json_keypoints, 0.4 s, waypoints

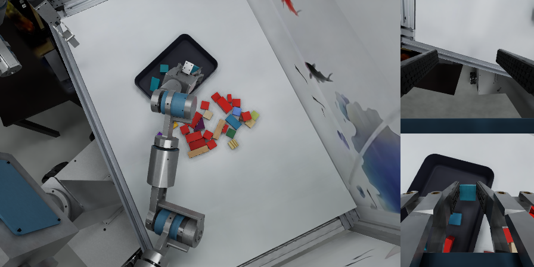R 648 30 85, 57 22 -79, 32 -95 -4, 29. L 412 390 159, -1 -1 -100, -5 -100 1, 92. Camera 379 -265 1096, 11 12 -99, 70 -71 0
{"right": {"points": [580.5, 3.8, 180.6, 640.7, 53.3, 86.2, 656.2, 7.4, 84.4]}, "left": {"points": [412.2, 392.1, 278.8, 408.6, 334.3, 159.6, 414.5, 446.6, 158.0]}}

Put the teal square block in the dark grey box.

{"right": {"points": [567.1, 36.1, 181.9, 632.1, 78.0, 89.6, 640.6, 59.9, 89.5]}, "left": {"points": [414.1, 392.0, 280.5, 410.5, 334.2, 161.3, 416.3, 446.5, 159.8]}}
